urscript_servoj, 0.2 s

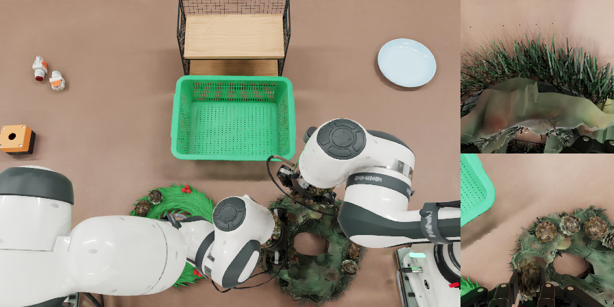R joints 73 -19 -5 -154 -3 137 104, 140 -148 188, 0 1 -100, -53 -85 0, 28. L joints -100 35 9 -118 -63 176 -120, 49 -137 37, -2 -43 -90, 100 -4 0, 89. Camera -83 5 1051, 36 1 -93, -1 -100 -2
servoj([1.2802, -0.3247, -0.0886, -2.6832, -0.0507, 2.3873, 1.8117]) # right
rq_move(175) # right
servoj([-1.7496, 0.6105, 0.1515, -2.0550, -1.1028, 3.0636, -2.0862]) # left
rq_move(0) # left

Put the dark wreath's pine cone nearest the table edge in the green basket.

servoj([1.2426, -0.1465, -0.1337, -2.5278, -0.0971, 2.4003, 1.7257]) # right
rq_move(254) # right
servoj([-1.7442, 0.6439, 0.1462, -2.0393, -1.1032, 3.0616, -2.0835]) # left
rq_move(1) # left
